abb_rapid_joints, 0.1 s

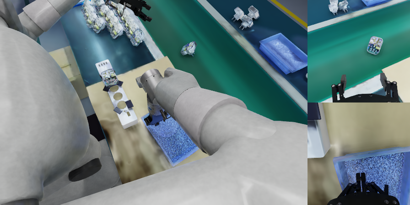R joints 95 7 -127 -100 92 53 -3, 292 1 49, 1 0 -100, 100 1 1, 2. L joints 8 44 -24 -96 -19 38 -48, 466 435 194, 77 -29 -57, -37 -93 -3, 71. Camera 170 -223 701, 21 42 -88, 90 -44 0
T_ROB_R: MoveAbsJ [95.4,7.5,-126.7,-100.3,92.1,52.9,-2.7], vmax, fine, tool0;
T_ROB_R: g_MoveTo 1.7;
T_ROB_L: MoveAbsJ [8.5,44.2,-24.4,-96.5,-19.0,38.4,-47.6], vmax, fine, tool0;
T_ROB_L: g_MoveTo 70.6;

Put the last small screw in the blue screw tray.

T_ROB_R: MoveAbsJ [94.4,6.8,-127.0,-99.3,91.9,52.6,-2.4], vmax, fine, tool0;
T_ROB_R: g_MoveTo 18.5;
